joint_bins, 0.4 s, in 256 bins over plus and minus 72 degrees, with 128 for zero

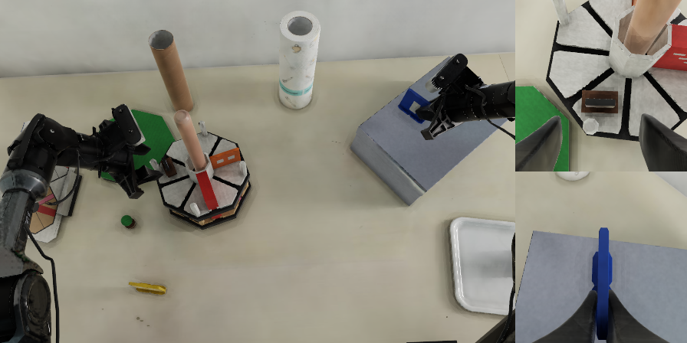R joints -14 115 -95 34 61 -72, 477 -325 172, 41 36 -84, 67 -74 1, 6. L joints 6 106 -78 -36 62 88, 400 231 160, 22 -49 -85, -90 -43 1, 57. Camera 70 22 865, 39 0 -92, -5 -100 -2

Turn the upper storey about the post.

128 128 128 128 127 128 0 128 129 126 129 129 129 102
